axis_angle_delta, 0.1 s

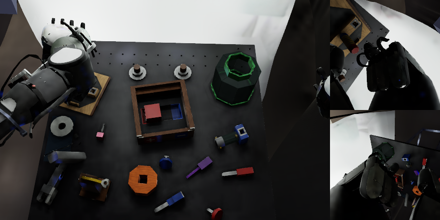R 382 -293 207, -7 42 -91, -99 -16 0, 42, tips 40 103 67, 42 36 74, 23 74 2, 36 73 -13, 47 71 -29. L 588 177 66, 7 -17 -98, 91 41 0, 38, tips 35 -102 77, 32 -37 80, 25 -73 17, 41 -70 5, 56 -67 -8. Camera 165 -14 701, 46 -1 -89, -2 -100 0

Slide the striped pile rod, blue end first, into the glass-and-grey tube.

right rotation: -0.89 -0.14 0.43 0.1; gripper: 3.9; thumb: 0.0 0.0 0.0; index: 0.0 0.0 0.0
left position: 0.0 0.1 -0.4; rotation: -0.65 -0.49 -0.58 0.2; gripper: 3.4; thumb: 0.0 -0.1 0.0; index: 0.0 0.0 0.0
